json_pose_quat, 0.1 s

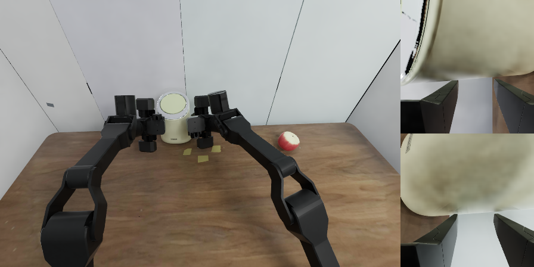R 637 28 84, 71 51 -48, 55 1 83, 37. L 636 174 85, 78 -33 -53, -55 4 -83, 38. Camera 58 43 574, 72 -5 -69, -7 -100 -1
{"right": {"position": [0.637, 0.028, 0.084], "rotation": [0.159, 0.509, 0.693, 0.485], "gripper": 0.037}, "left": {"position": [0.636, 0.174, 0.085], "rotation": [0.228, -0.549, 0.683, -0.425], "gripper": 0.038}}

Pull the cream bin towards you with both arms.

{"right": {"position": [0.634, 0.035, 0.101], "rotation": [0.151, 0.498, 0.696, 0.494], "gripper": 0.038}, "left": {"position": [0.635, 0.167, 0.101], "rotation": [0.220, -0.536, 0.687, -0.438], "gripper": 0.039}}
